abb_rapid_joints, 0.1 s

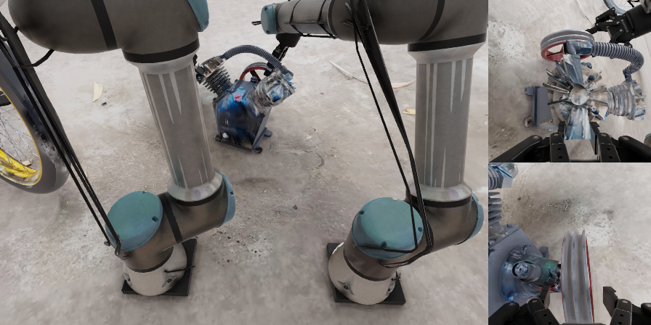R joints -70 -118 -84 -62 113 -228, 655 -35 176, -4 39 -92, 93 -31 -18, 71. L joints -61 -98 -100 -101 52 -120, 512 194 247, -3 -73 -68, -33 -64 70, 35. Camera -338 5 751, 69 4 -72, 4 -100 -2
T_ROB_R: MoveAbsJ [-69.5,-117.8,-83.7,-62.2,112.8,-227.5], vmax, fine, tool0;
T_ROB_R: g_MoveTo 70.9;
T_ROB_L: MoveAbsJ [-60.5,-98.4,-99.8,-101.3,51.8,-120.2], vmax, fine, tool0;
T_ROB_L: g_MoveTo 34.5;

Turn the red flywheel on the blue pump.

T_ROB_R: MoveAbsJ [-69.5,-117.8,-83.7,-62.2,112.7,-227.4], vmax, fine, tool0;
T_ROB_R: g_MoveTo 69.7;
T_ROB_L: g_MoveTo 74.0;
